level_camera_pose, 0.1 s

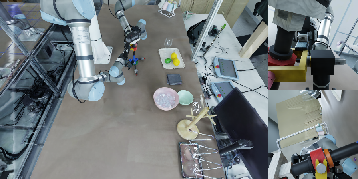R -41 789 1004, 38 0 93, -32 94 13, 18. L -69 828 1066, -48 32 -82, -86 -35 37, 40. Camera 1009, 0 82 58, 100 0 0
R490697501538500593468594513018 L483707517452532418414465537040

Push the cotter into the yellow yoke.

R490697501538500593468594513000 L488706532456538419412466532029
